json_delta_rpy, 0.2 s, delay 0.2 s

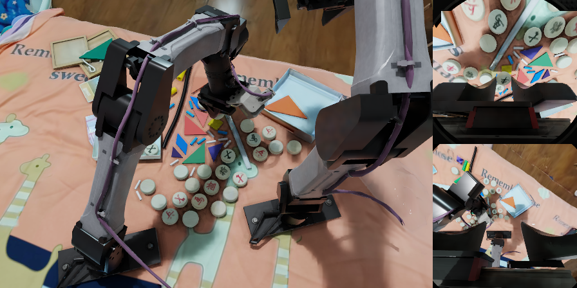R 276 -253 319, 45 -1 -89, -2 -100 1, 87. L 287 -104 52, -30 -14 -94, -61 79 8, 36. Camera -123 4 716, 43 -11 -90, -24 -97 0

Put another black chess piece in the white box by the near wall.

{"left": {"position": {"x": -2.1, "y": 29.7, "z": 1.8}, "rotation": {"roll": 1.1, "pitch": 0.6, "yaw": 4.1}, "grip": 0.00}}
